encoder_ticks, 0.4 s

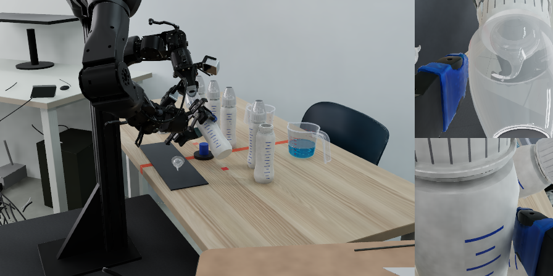R joints -24 42 -39 100 -28 -31 -8, 229 -119 135, 91 28 -30, 41 -50 76, 46. L joints -24 -22 40 97 -78 15 72, 223 -45 190, -9 -74 -66, -33 -60 72, 43. Camera -270 -1127 508, 42 84 -34, 90 -45 0
1776,2529,1605,3188,1730,1699,1962,46,1774,1795,2509,3150,1165,2223,2866,43

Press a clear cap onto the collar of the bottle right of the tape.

1776,2529,1607,3185,1732,1694,1968,28,1770,1810,2519,3134,1172,2217,2861,25
